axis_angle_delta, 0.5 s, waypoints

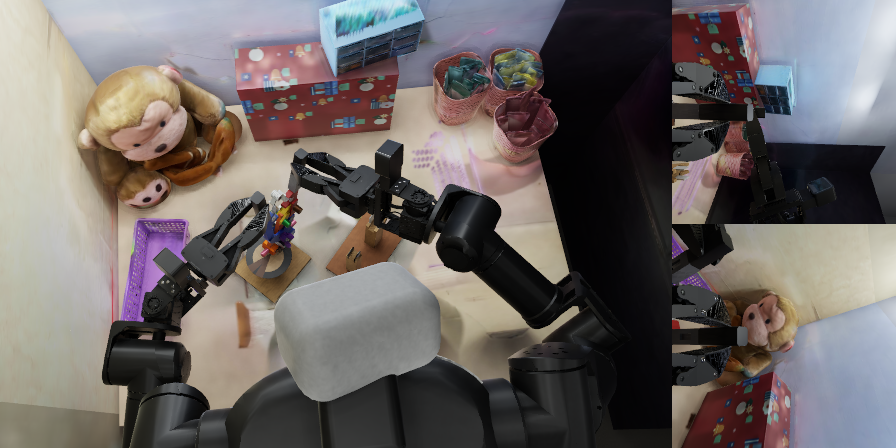R 496 50 318, 62 76 -22, 70 -65 -30, 22. L 416 131 321, 71 -70 -1, -70 -71 -1, 20. Camera 6 15 1266, 35 -2 -93, -10 -99 -2

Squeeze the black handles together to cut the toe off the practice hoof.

right position: -2.4 2.3 0.7; rotation: -0.71 -0.71 0.02 10.2; gripper: 0.0
left position: 0.0 0.0 0.0; rotation: -0.20 -0.98 0.05 0.1; gripper: 0.0
